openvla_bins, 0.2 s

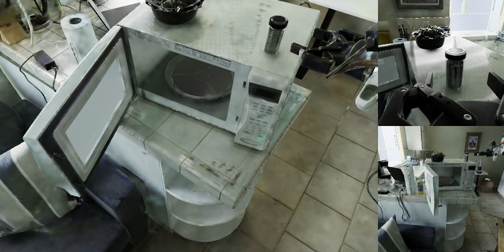R 263 -198 629, -65 -50 58, 76 -51 41, 85. Camera 1073, 0 -62 -79

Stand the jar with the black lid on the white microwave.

128 128 128 128 128 128 255
